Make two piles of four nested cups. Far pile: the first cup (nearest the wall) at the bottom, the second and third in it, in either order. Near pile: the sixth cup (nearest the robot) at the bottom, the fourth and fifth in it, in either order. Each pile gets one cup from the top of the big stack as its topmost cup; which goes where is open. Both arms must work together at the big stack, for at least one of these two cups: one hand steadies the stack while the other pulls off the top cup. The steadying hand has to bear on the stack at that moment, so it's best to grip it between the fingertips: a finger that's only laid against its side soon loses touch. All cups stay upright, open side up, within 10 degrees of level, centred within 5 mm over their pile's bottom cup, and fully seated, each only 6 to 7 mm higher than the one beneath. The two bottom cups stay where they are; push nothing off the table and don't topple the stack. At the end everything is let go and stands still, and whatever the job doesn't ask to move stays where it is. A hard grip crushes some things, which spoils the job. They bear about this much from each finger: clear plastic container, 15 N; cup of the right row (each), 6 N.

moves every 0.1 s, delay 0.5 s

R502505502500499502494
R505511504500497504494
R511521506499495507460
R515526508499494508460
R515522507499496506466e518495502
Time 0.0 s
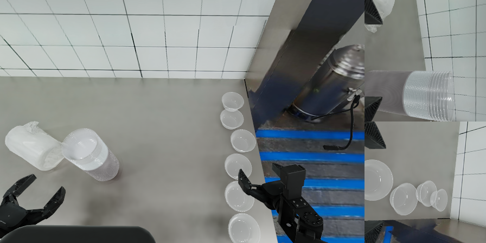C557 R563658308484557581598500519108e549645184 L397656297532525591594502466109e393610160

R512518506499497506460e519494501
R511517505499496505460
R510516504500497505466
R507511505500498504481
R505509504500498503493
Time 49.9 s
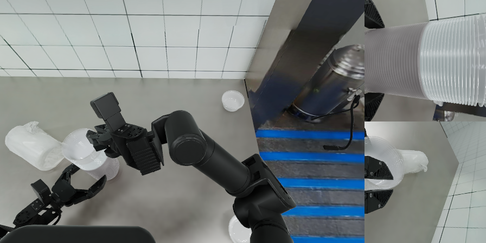C557 R434628323427552545562522575017e548626270 L424676312556526579581500442100e379629182

R500499501500500500488
R500499500500500500492
hold
hold
hold
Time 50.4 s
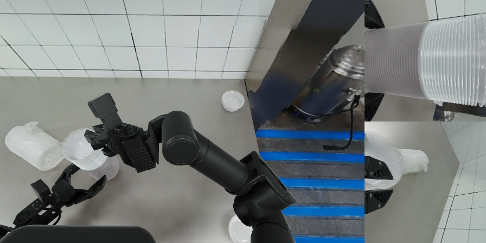C557 R432629324427552544562522575010e548625271 L424676312556526579581500442100e379629182

hold
R500495500
R500490500
R499476501
R499464501
R499455502503500500500e500467521
R499453503505500498500e502461522
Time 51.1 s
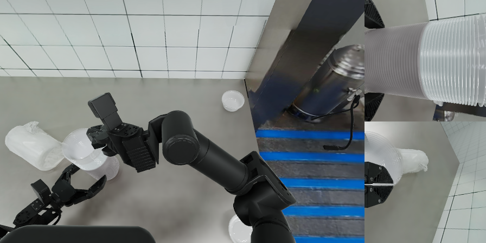C557 R432629324427552544562523575004e547624273 L424676312556526579581500442100e379629182

R501463503507500496500
R499471501507500497500
R498486499504500499500
R498495499e503492503
Re504495501
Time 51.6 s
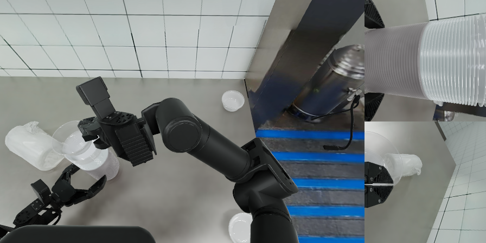C557 R432612323428552545562520576004e547616278 L424676312556526579581500442100e379629182

hold
hold
hold
R503502509499502501500e502500500
R516509536496508503500e508503496
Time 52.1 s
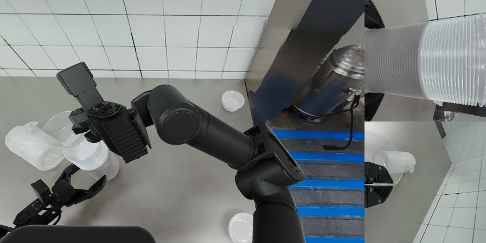C557 R432605324429551549563514576004e547607282 L424676312556526579581500442100e379629182

R537521572493518506500e517509491
R565535602491526508500e525513485
R596551617492531508500e531515481
R569536572495520504500e520510487
R588545567496521502500e521510484
R631560584499527502500e528511478
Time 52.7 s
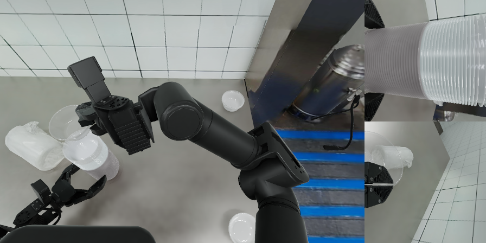C557 R442610344434549557573523564004e552609280 L424676312556526579581500442100e379629182

R609552559498522499500e523508482
R613552539499519498500e521507481
R647557539502522495500e525507477
R622551523499518494500e520504482
R603541506499513494500e516503483
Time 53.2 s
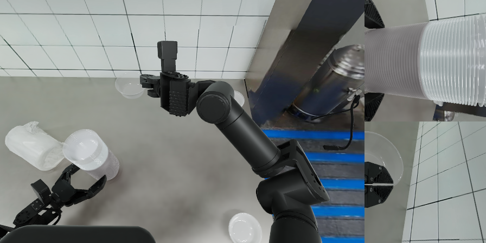C557 R487631386458548577590531529004e562614273 L424676312556526579581500442100e379629182

R615538501502513491500e517502482
R627543491499514490500e520501480
R573526489499507494500e511501488
R528508496500503498500e504500496
R505501499
